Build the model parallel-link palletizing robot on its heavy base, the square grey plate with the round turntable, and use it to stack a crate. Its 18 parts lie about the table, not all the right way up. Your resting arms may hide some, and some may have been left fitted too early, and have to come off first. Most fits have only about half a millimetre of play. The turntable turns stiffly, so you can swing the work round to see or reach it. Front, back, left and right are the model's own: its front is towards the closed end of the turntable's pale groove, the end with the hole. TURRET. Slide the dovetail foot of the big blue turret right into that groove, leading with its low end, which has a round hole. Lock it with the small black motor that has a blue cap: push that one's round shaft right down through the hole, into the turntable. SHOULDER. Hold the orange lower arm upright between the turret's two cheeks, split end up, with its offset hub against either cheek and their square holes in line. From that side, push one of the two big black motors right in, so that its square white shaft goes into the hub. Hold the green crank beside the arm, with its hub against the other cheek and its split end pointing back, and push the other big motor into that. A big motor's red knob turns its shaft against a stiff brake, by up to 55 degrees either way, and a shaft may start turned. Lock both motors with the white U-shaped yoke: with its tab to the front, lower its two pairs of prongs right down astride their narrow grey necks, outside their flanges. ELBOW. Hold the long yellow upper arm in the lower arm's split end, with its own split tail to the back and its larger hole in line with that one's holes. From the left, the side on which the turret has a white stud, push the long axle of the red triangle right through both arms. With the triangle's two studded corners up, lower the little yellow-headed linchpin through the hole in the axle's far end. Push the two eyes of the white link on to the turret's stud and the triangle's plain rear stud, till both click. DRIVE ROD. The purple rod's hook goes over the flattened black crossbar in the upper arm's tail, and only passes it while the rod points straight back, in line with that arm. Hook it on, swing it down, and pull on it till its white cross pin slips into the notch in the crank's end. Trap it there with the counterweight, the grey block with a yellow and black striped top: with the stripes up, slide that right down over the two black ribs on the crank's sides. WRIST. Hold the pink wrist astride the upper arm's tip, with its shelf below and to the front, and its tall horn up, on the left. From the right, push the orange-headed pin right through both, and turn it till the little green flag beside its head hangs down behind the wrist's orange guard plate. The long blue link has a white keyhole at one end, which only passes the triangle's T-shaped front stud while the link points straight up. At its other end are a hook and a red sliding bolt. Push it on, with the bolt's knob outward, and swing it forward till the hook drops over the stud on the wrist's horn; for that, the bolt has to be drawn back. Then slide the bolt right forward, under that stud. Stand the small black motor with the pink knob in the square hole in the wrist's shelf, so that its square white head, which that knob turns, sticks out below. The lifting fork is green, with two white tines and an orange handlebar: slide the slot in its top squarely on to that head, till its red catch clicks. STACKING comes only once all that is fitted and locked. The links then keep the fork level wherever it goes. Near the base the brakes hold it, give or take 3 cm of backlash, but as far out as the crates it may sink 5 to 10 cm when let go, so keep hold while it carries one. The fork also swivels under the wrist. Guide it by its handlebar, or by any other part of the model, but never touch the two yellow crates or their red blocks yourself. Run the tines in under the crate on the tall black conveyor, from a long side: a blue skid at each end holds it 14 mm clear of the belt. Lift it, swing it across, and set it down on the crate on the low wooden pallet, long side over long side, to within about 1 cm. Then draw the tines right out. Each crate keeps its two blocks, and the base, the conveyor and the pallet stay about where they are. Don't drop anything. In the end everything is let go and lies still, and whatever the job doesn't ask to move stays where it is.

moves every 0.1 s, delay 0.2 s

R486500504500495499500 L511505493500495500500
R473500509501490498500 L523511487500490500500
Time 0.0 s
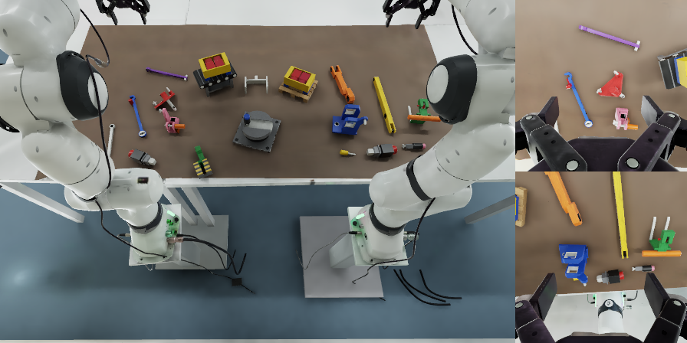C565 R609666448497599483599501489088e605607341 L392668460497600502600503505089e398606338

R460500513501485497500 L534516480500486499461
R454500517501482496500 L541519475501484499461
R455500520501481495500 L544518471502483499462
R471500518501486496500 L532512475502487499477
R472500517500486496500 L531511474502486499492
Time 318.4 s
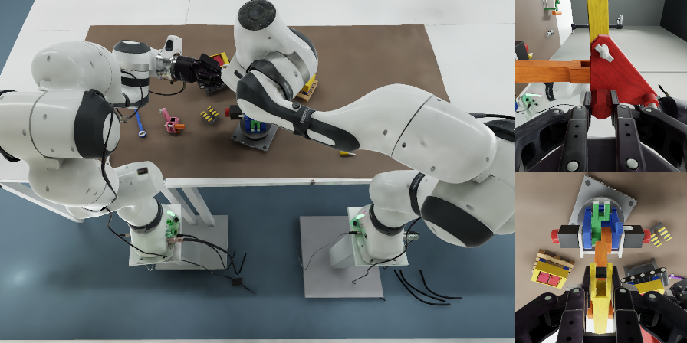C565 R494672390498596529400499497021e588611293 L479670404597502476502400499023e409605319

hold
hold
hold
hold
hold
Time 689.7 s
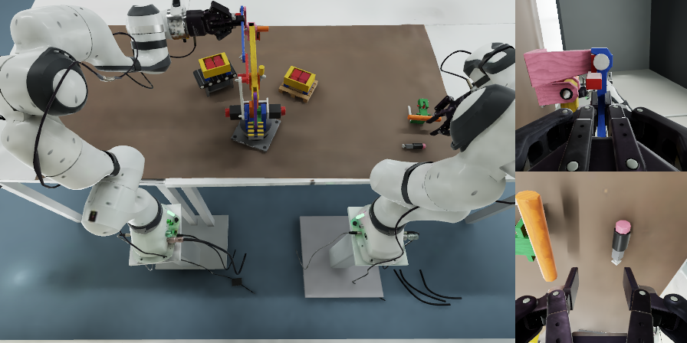C565 R649723392461592500500500400049e606605310 L487657451600498504498400493010e388608344

R499509485501503498500
R496510486
R495511486
R495512486500501499500
R496512487
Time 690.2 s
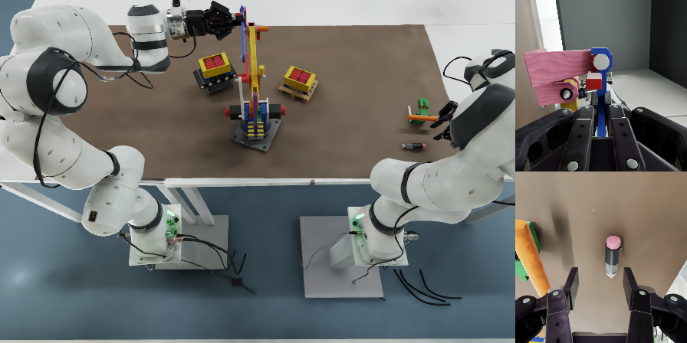C565 R652726389464593501495499400049e606605310 L487657451600497504498400493010e388608344

R496510488
R496508488
R496507489
R496506489
R496505490
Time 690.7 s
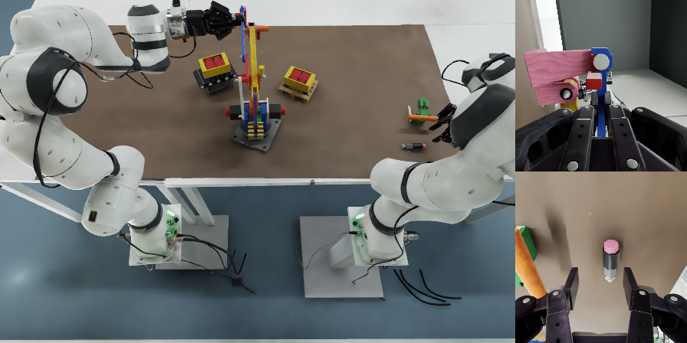C565 R652728388465594501494499400049e606605310 L487657451600497504498400493010e388608344

R496505490
R496504491
R497502494
R498499496
R498497498
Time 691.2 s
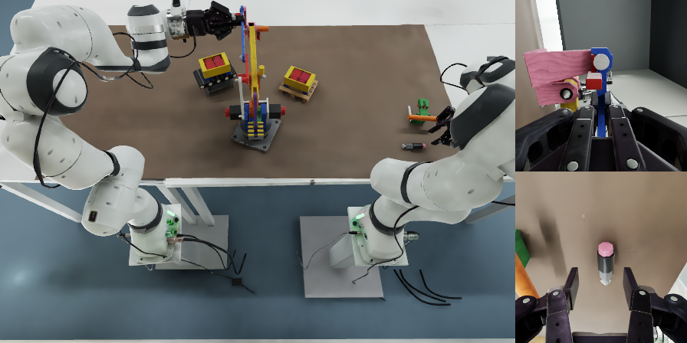C565 R652730386465594500494498400049e606605310 L487657451600497504498400493010e388608344

R499496500
R499496500
R499497500
hold
hold
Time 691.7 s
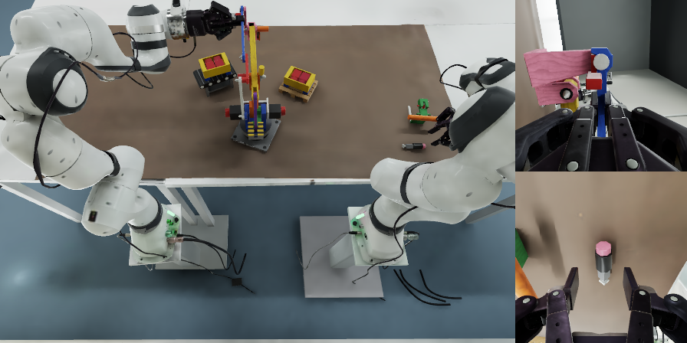C565 R651730386465594501494499400049e605605309 L487657451600497504498400493010e388608344

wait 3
R497511499
R494518498
R494521499
R494523501
R495522503
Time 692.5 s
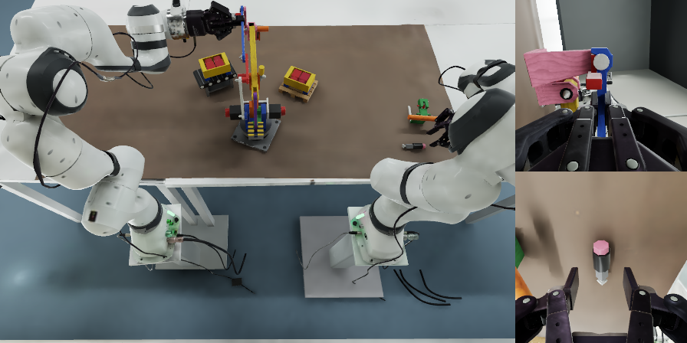C565 R650731385465594501495499400049e605605308 L487657451600497504498400493010e388608344

R495520505
R496518507
R496517508
R496517510
R496515510
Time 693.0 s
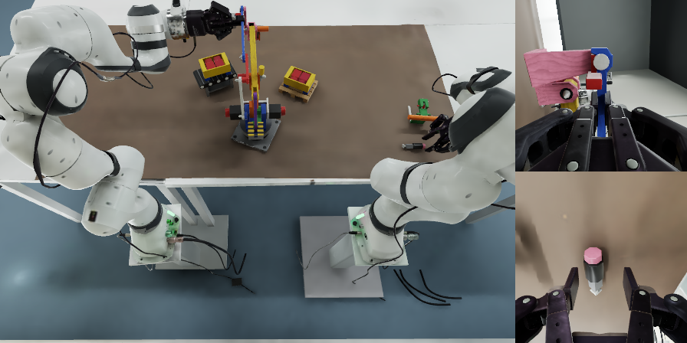C565 R648736383466594501495499400049e605605308 L487657451600497504498400493010e388608344

R496515510
R495515511
R495513511
R496511511
R497509511
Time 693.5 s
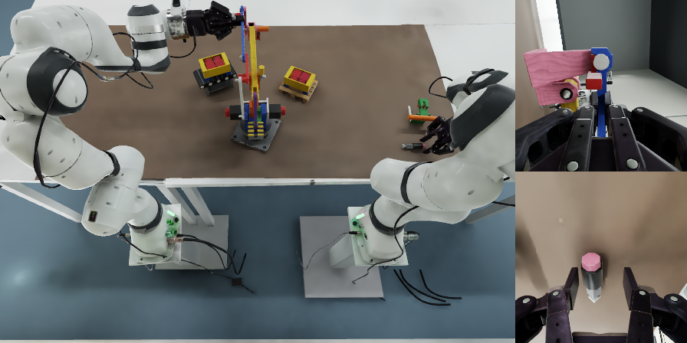C565 R648739382467594500496499400049e606605310 L487657451600498504498400493010e388608344

R497508511
R498507511
R498507511
R499507509
R500505506
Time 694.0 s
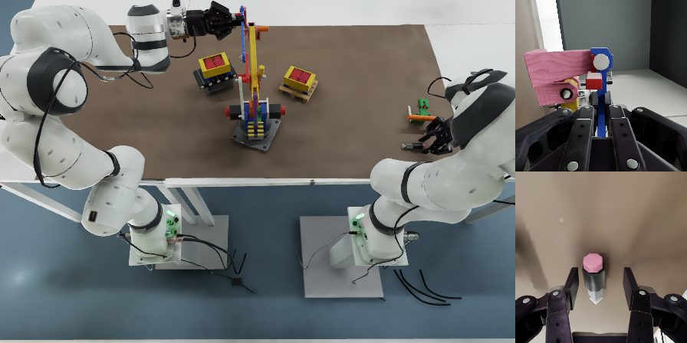C565 R647740383466594501495499400049e607605311 L487657451600498504498400493010e388608344

R502502505
R502499503
R502497502
R500497501
R499497499
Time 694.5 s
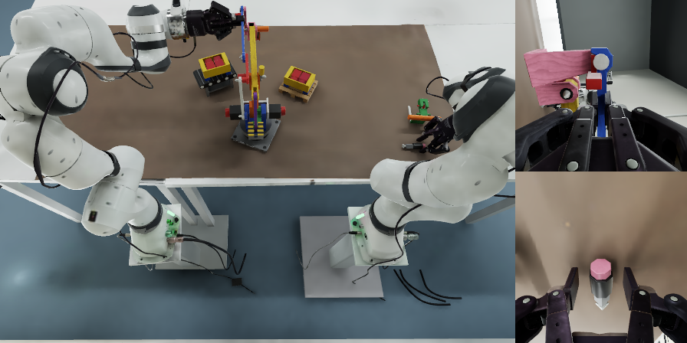C565 R647742385465594501495499400049e609605315 L487657451600498504498400493010e388608344

R498498498
R498498498
R498498498
R498498498
R498498498
R499498499
R499498499
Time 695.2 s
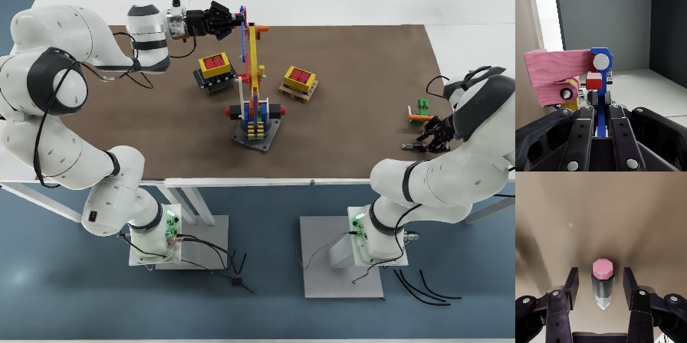C565 R647742385465594501495499400049e609605315 L487657451600498504498400493010e388608344

hold
hold
hold
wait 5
R500501498
R500502498
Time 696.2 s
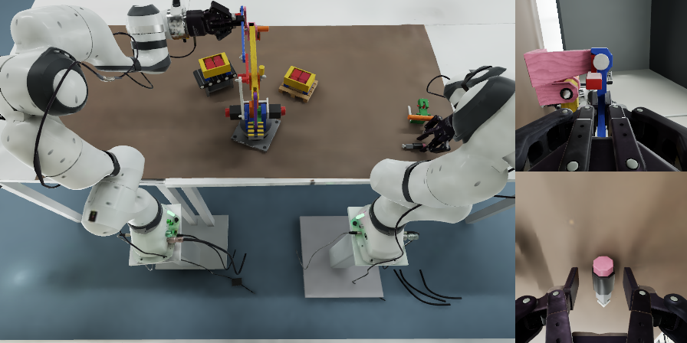C565 R647741386465594501495499400049e608605314 L487657451600498504498400493010e388608344

R500502499
R500501499
hold
R500500500501500499460
R500500500501500499460
R501500501501500499460
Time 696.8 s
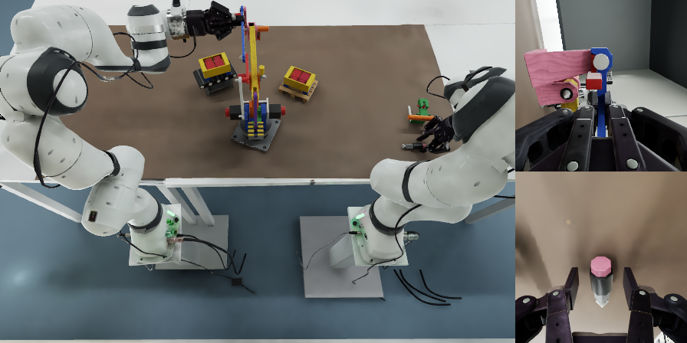C565 R647742385465594501495499400048e608605314 L487657451600498504498400493010e388608344

R501500501501500499469
R501501501500500499477
R501501501500500500477
R501501500500500500477
hold
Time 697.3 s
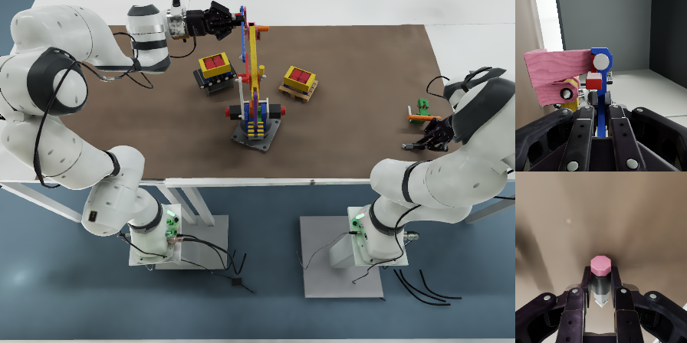C565 R647741385465594502495500400023e608605313 L487657451600498504498400493010e388608344

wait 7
R500485501
R499470501
R491452511504494502490
R484439519508488503490
R475437530512483503490
R467440538515480504490
R460447543517479504490
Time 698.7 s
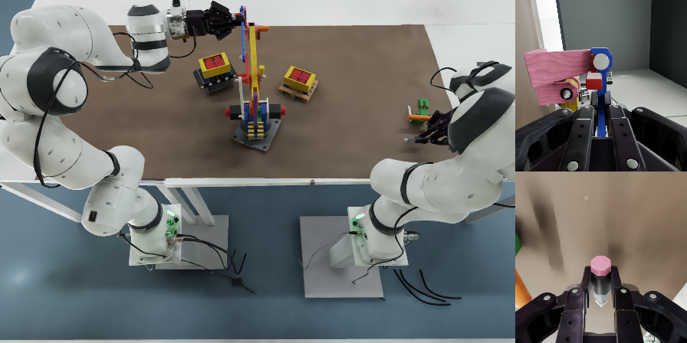C565 R645731388463593504501504400023e605606308 L487657451600498504498400493010e388608344

R457451545517478505490
R457454546517478504490
R458454546517478504490
R458453546517478504490
R458453546517479504490
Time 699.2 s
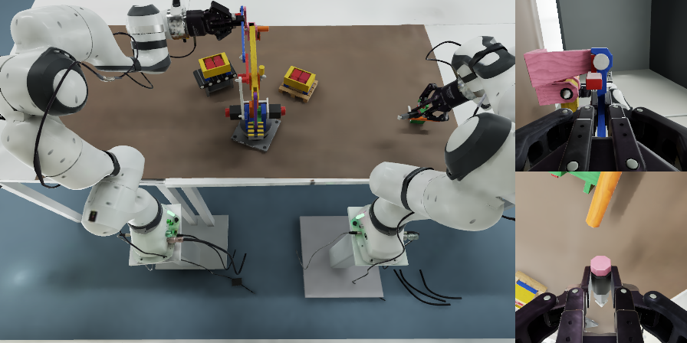C565 R632713404458590515526527407023e603607299 L487657451600498504498400493010e388608344

R458452546518479503490
R458452545518479502490
R458453545519479501490
R458454546519480501490
R459455548519481500490
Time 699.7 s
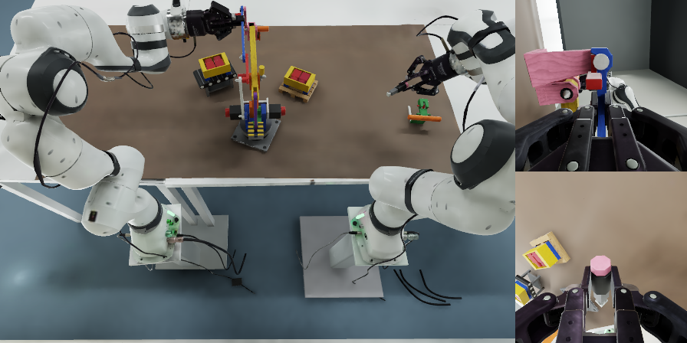C565 R618697421451584524547548426023e606607299 L487657451600498504498400493010e388608344

R459456549520481500490
R460458550520481499490
R460460552520481499490
R459462553519482498490
R458463554519483497490
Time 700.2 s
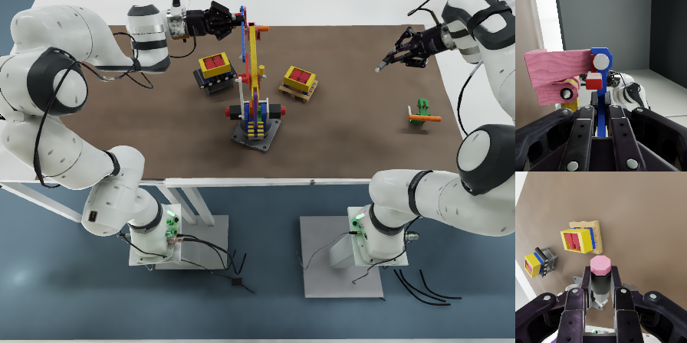C565 R603680436445576534563564456023e608607300 L487657451600498504498400493010e388608344

R457469548518484497490
R456474542516486497490
R459480535514488497490
R457483528514489497490
R453484523514489497490
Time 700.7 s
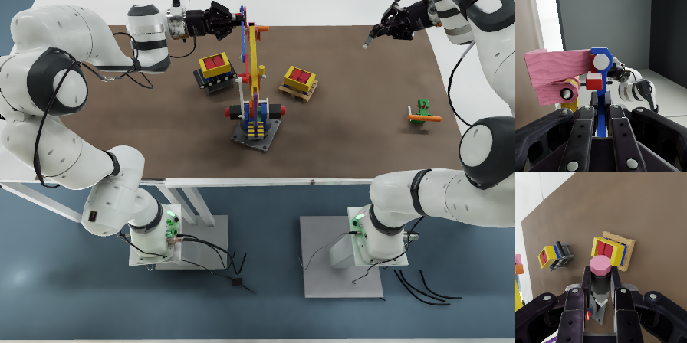C565 R589666450441569542571569487023e610606305 L487657451600498504498400493010e388608344

R452486518514489498490
R450488515514489498490
R448489512514489497490
R449491510514490497490
R448493508514491496490
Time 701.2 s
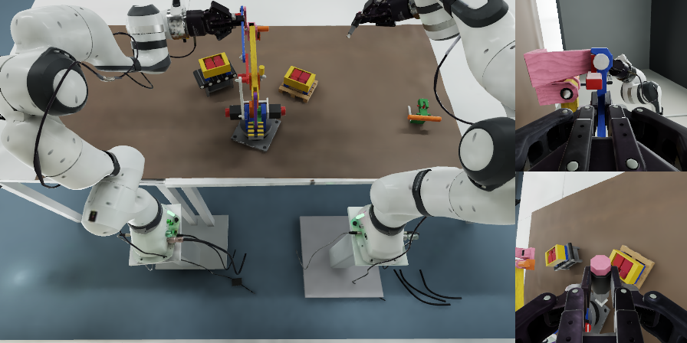C565 R574660455438563547575566510023e610606306 L487657451600498504498400493010e388608344

R447494506514491496490
R448495505514491496490
R447494504514491496490
R447494504515491496490
R448495505514491496490
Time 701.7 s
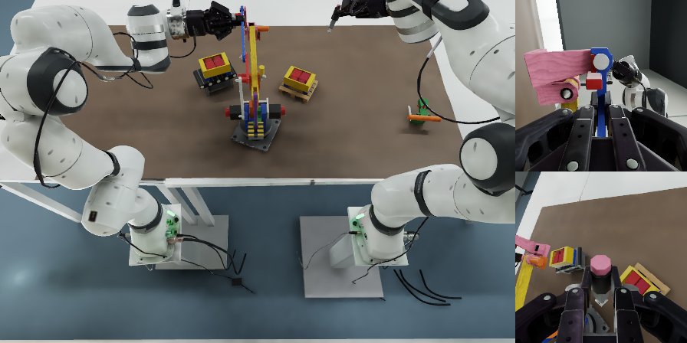C565 R557655457436557552576557531023e610606307 L487657451600498504498400493010e388608344

R447495506515491496490
R446495507515492495490
R446494508514492495490
R443493509515493495490
R441491510515492495490
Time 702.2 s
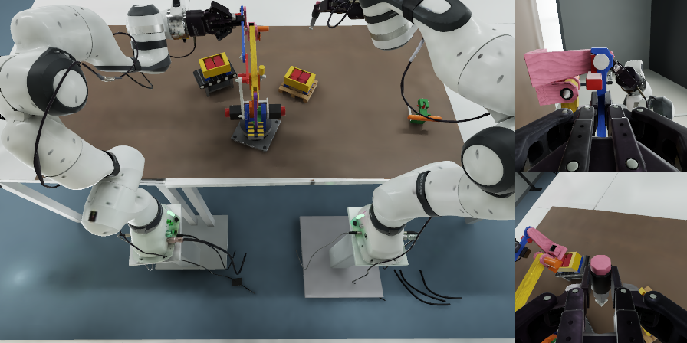C565 R541652456434550557575543550023e609605309 L487657451600498504498400493010e388608344

R442490511515493495490
R441490511515493495490
R440490512515493495490
R441490512515494495490
R440491512515494495490
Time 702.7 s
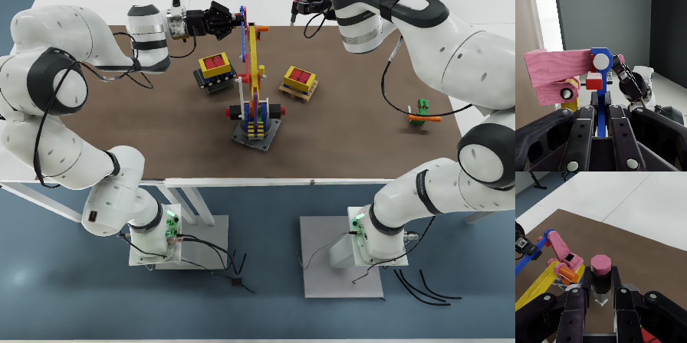C565 R524649456433543561574525563023e606605314 L487657451600498504498400493010e388608344

R439492512516494494490
R441493512515495495490
R445496513511496496490
R451499514508497497490
R457501514505498499490
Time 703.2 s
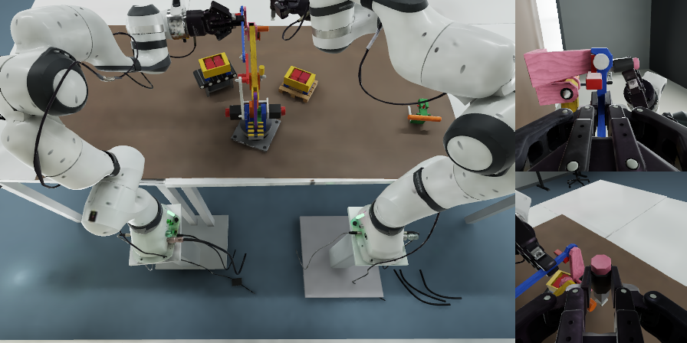C565 R507646457432536564570505571023e601605321 L487657451600498504498400493010e388608344

R465502512503498500490
R470503511
R473504510
R475505508
R476506507
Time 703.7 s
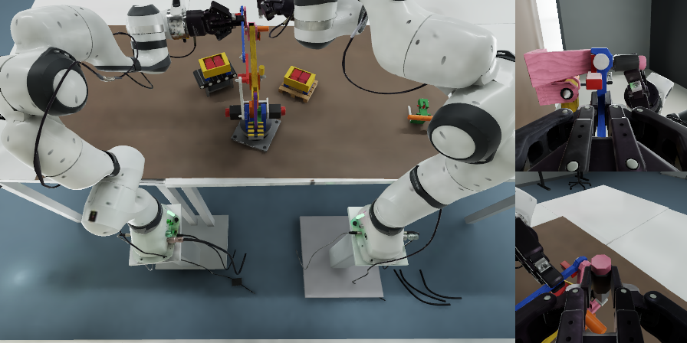C565 R498647459432534565569498573023e596606327 L487657451600498504498400493010e388608344

R476506507
R476506507
R477505508
R479503507
R481502506
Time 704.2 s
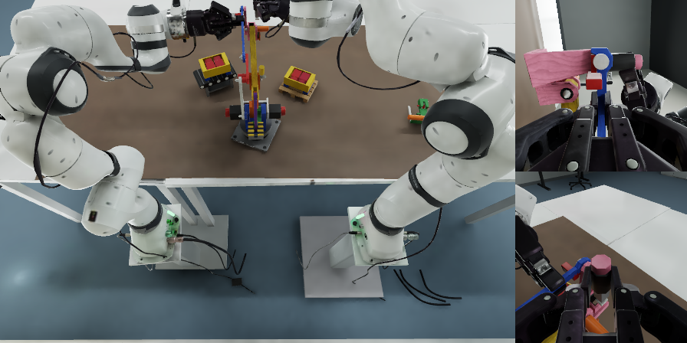C565 R495649460432533565569498573023e594606330 L487657451600498504498400493010e388608344

R482501505
R483500505
R484500504
R484500504
R486501504
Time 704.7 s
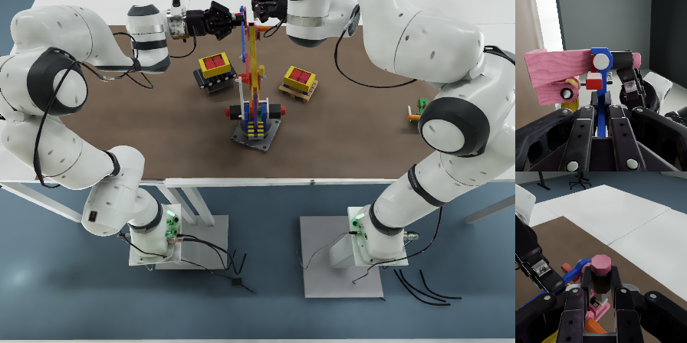C565 R494650461432533565569498573023e593606331 L487657451600498504498400493010e388608344

R490501505
R495501504
R500499502
R502498500
R502497498
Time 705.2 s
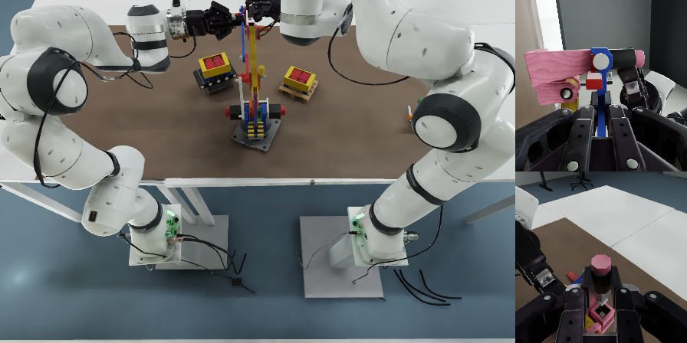C565 R490650462431533565568499573023e590607334 L486657451600498504498400493010e388608344

R502498498
R502498498
R502499498
R502499497
R502499497
R501499497
R501499497
R501499497
R502499497
R502500497
R502501498
R501502498
R501502498
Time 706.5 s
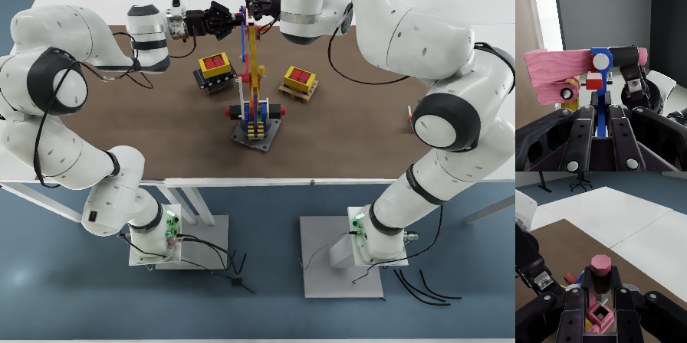C565 R490649462431533565568499573023e590607334 L486657451600498504498400493010e388608344

R500501498
hold
hold
hold
hold
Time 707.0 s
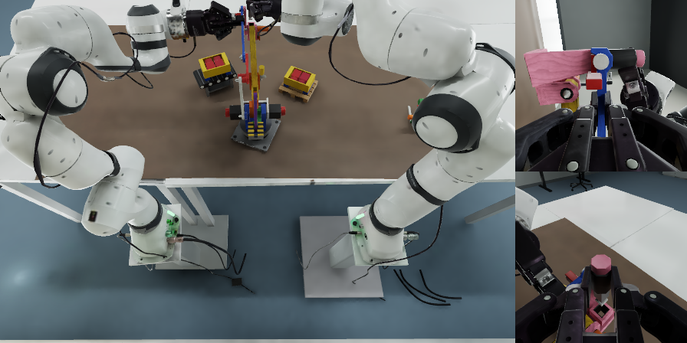C565 R490650462431533565568499573023e591607333 L486657451600498504498400493010e388608344

hold
R500502501
R500504502498499499490
R500506503497499499490
R501507503496499499490
R500509502496499500490
R500509502496499500490
R500508502
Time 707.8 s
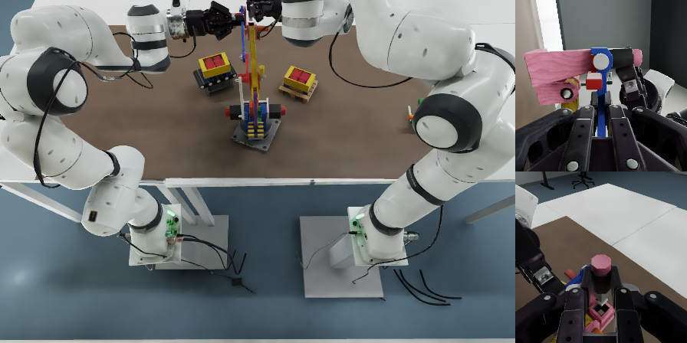C565 R491651462430534563567501574023e591607333 L486657451600498504498400493010e388608344

R500507502
R500506502
R499505502
R499504503
R499503503
